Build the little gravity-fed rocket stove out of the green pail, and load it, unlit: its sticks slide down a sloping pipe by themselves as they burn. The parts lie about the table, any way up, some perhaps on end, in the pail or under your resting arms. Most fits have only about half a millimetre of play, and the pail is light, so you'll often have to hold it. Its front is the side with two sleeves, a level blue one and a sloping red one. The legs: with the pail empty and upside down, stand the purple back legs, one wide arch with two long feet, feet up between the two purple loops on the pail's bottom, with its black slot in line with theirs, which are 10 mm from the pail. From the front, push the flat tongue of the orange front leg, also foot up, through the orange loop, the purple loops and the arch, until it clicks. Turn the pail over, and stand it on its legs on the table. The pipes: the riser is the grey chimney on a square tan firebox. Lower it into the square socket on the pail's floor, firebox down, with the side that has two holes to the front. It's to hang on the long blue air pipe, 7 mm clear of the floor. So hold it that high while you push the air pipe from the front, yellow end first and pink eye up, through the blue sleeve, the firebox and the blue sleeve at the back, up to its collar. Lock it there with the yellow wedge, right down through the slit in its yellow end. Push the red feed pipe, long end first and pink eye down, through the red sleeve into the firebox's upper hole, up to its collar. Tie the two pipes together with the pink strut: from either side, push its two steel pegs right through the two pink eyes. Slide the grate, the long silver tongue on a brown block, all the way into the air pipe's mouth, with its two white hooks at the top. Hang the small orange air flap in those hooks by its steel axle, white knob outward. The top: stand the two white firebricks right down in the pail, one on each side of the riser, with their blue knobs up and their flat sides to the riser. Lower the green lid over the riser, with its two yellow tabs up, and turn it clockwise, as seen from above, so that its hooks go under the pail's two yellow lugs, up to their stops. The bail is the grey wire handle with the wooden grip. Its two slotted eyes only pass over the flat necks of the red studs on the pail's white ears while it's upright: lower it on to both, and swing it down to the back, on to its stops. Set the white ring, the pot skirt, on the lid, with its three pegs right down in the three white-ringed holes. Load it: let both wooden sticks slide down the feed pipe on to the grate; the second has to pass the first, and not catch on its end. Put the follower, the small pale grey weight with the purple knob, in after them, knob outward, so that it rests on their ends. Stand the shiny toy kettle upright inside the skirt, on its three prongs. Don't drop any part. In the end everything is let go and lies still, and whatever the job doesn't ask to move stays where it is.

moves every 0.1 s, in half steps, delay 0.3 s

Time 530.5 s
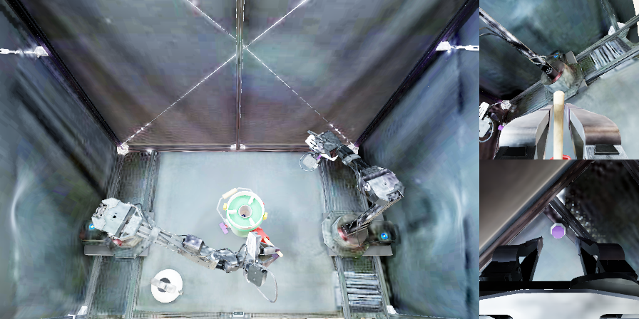C563 R596784403518597518573499432044 L531734285592538511514442580009

L485516514
L486508510
L488504509
L488504509
L488506511
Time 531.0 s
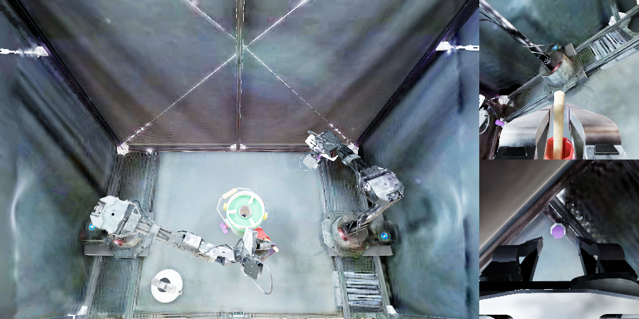C563 R596784403518597518573499432044 L529741289592538511515442580009

L490506511
L490506511
L490504509
L491500506
L493498504
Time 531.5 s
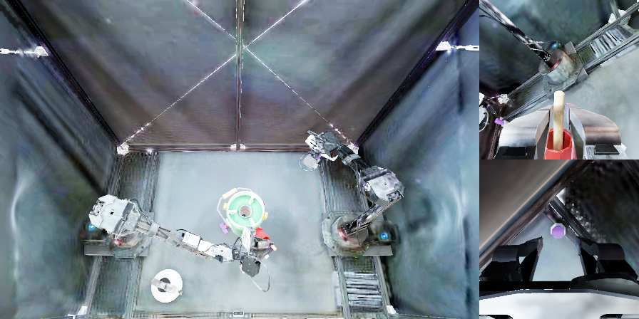C563 R596784403518597518573499432044 L528744290592538511515442580009

L495498503
L495496503
L495494503
L495496503
L495496503
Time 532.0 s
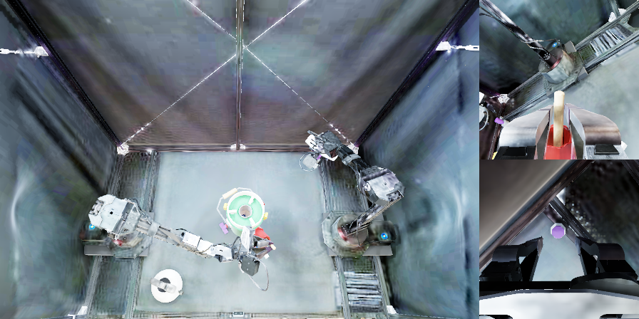C563 R596784403518597518573499432044 L528744291592538510515442580009

L495496503
L495496503
L495496503
L496494501
L498496499
L497496497
L497496497
L497496497
L499496496
L499496496
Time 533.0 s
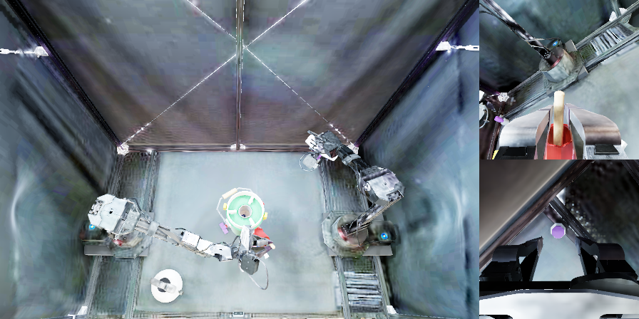C563 R596784403518597518573499432044 L527745292592538511514442580009

L497494497
L499494496
L500496498
L500496498500502500519
L500496498500502500519
L499496496502500500515
L499496494
L499494494
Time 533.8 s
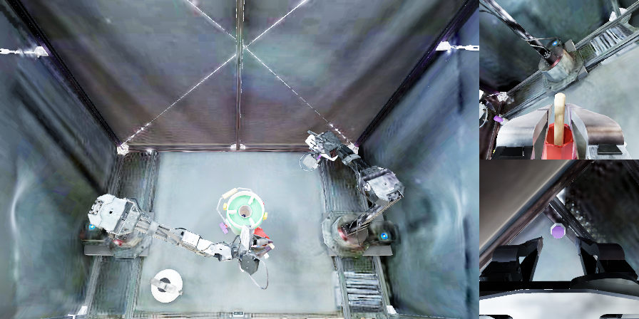C563 R596784403518597518573499432044 L527745292592538511515443581019

L499494494
L498494492
R505518503 L498494490
R506530509 L498496492
R508540508 L500496492
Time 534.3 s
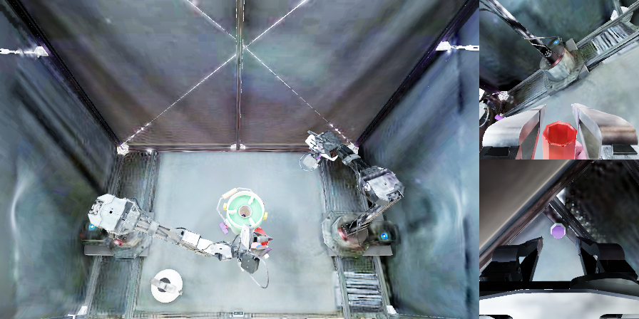C563 R596784403518597518573499432044 L527745293592538511514442581027

R509532504 L500496492
R509528502 L498494492
R509528502 L498494492
R509530502 L500496492
R509528502 L500496492
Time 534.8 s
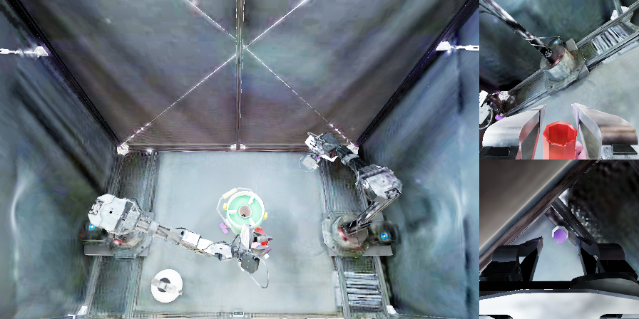C563 R597788404517597519574500433044 L527745293592538511514442580027

R506526501 L498494492
R508526500 L498494492
R508526500 L500496492
R508520500 L500496492
R506514499 L498494492
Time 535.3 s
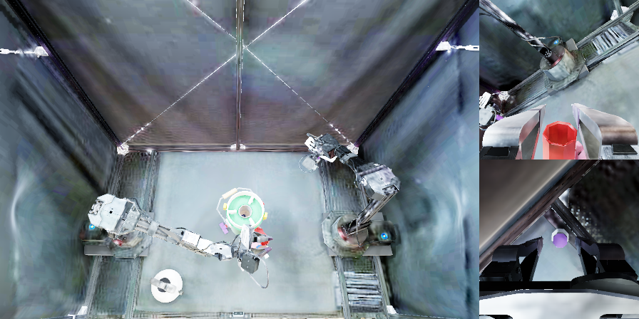C563 R597793405517597519574500433044 L527745293592538511514442580027

R505512497 L498494492
R503510497 L500496492
R504510499 L500496492
R503510497 L498494492
R503510497 L498494492
R503508497 L500496492
R503508497 L500496492
R503508497 L498494492
R503508497 L498494492
R503508497 L500496492
R503508497 L500496492
R504506499 L498494492
L498494492
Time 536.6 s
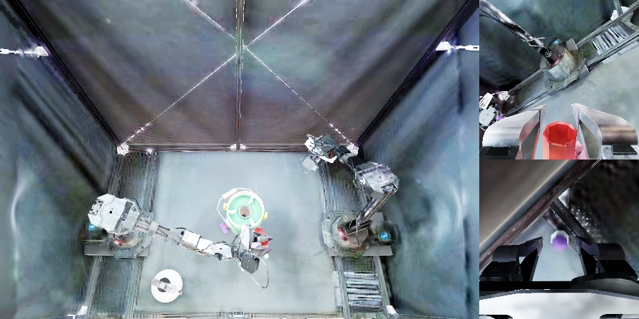C563 R598794405517597519574500433044 L527745293592538511514442580027

L500496492
L500496492
L498494492
R500500500500500500460 L498494492
R500500500502498500460 L500496492
R500500500500500500470 L500496492
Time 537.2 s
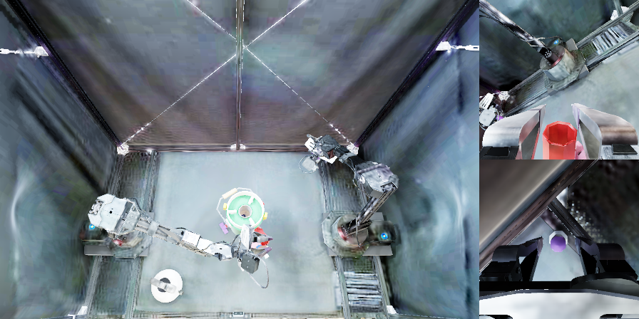C563 R598795405518597518574499432044 L527745293592538511514442580027

R500498500500500500482 L498494492
R500498500500500500482 L498494492
R500498502500500500482 L500496492
L500496492
L498494492
L498494492
L500496492
L500496492
L498494492
L498494492
L500496492
L500496492
L500496492
L498494492
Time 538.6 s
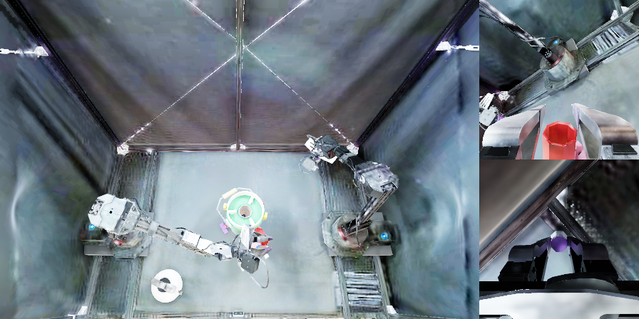C563 R598795405518597518574499432019 L527745293592538511514442580027

L498494492
L500496492
L500496492
L481488488
L462482487
L425482479494504501500
L398488470488506503500
L382506465479508505500
L379524460473508509500
R499476496 L377538462472508513521
R497454495 L379540460473510515521
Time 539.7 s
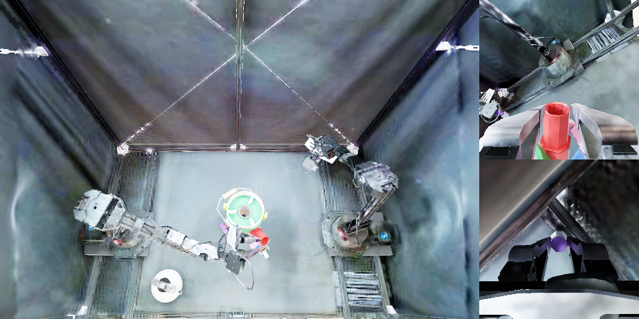C563 R598795405518597518574499432019 L514741290592539509515446583027

R482428467504506501490 L378540458473510517512
R463416441509510502490 L378542458473508517500
R445418412511514501490 L376544458476508520500
R440428397509514502490 L377544460478506520500
R445432392508514500490 L377548460482506521500
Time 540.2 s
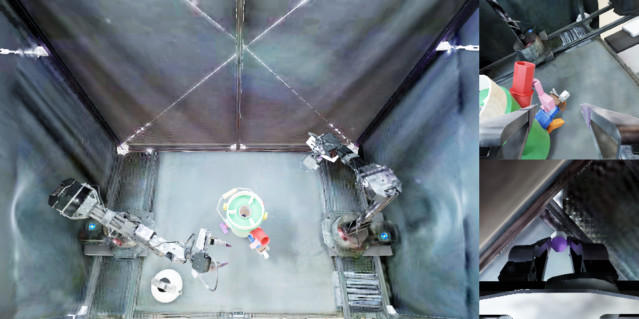C563 R597785401518597519570501429019 L485746282588547493524468592048

R447432396510516500490 L377552460485506522500
R450428397511516501490 L379556462487506524500
R450428399511516501490 L380556464489506523500
R451426401511516503490 L380560466492506525500
R450422405514514505490 L380562466496506524500
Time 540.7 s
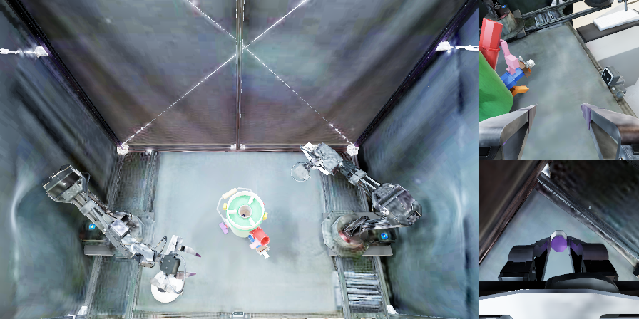C563 R583769380519595525559509420019 L457752275581556482530487595048

R448418408516514506490 L385568467499506521500
R446418406516516508490 L389570468500506518500
R446418406516516508490 L414560478505504513500
R446418406517516510490 L435548485509504510500
R446422406517516512490 L457542492510504506500
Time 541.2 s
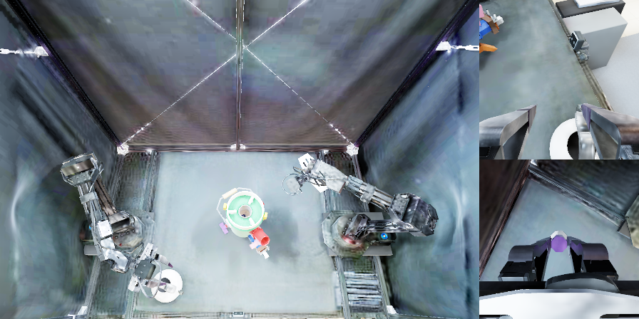C563 R572752359519593531545520413019 L432763268571566474533502595048

R446424406516516515490 L465538492509504504500
R443432403516518517490 L472532495509502504500
R441436401517518518490 L476530496511502501500
R438444398517520520490 L485524499511502501500
R437448394518520522490 L494520499510502500500
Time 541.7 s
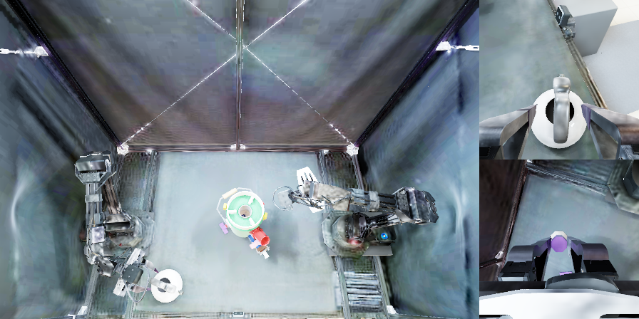C563 R561737340515591539530534411019 L422768265567569472534505594048

R434460391517522527490 L499516502508502500500
R433470387518522531490 L500516502508502498500
R433488387514522534490 L499516502510502498500
R432502385512522534490 L500514502510502498500
R433522389509522537490 L500514500508502498500
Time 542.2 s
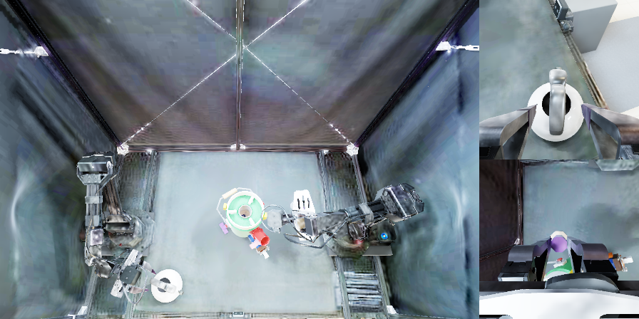C563 R546725315505587549504549413019 L419769265566570472534505594048

R436536390509520537490 L500514500508502498500
R448540414506516532490 L500514500508502498500
R459540436504510524490 L500514500510502500500
R468534461502508518490 L500514500510502498500
R471530474502506516490 L500514500510502498500
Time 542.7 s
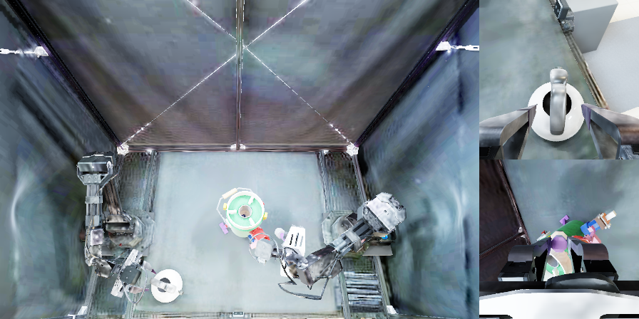C563 R533730291492583555476552418019 L419770265566570473534505594048

R479524489502504510490 L500512500508502498500
R485520499503500505490 L500512500508502498500
R493512506 L500512500508502498500
R497506505 L500512500508502498500
R499502504 L500514500510502500500
